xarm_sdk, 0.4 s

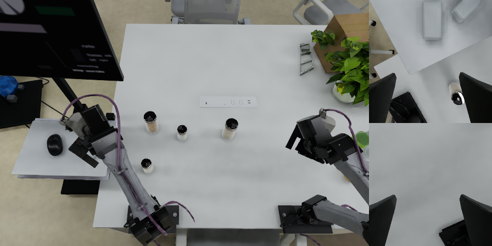R 220 -266 200, 50 -27 -82, -47 -89 0, 87. L 185 489 270, 24 59 -77, 89 -45 -8, 86. Camera -124 193 1064, 46 -1 -89, 0 -100 1
right.set_servo_cartesian([219.7, -265.7, 200.2, 179.8, -34.6, -27.6])
right.set_gripper_position(848)
left.set_servo_cartesian([184.8, 489.0, 269.9, -174.2, -39.2, 59.2])
left.set_gripper_position(844)

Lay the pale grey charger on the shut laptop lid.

finish()
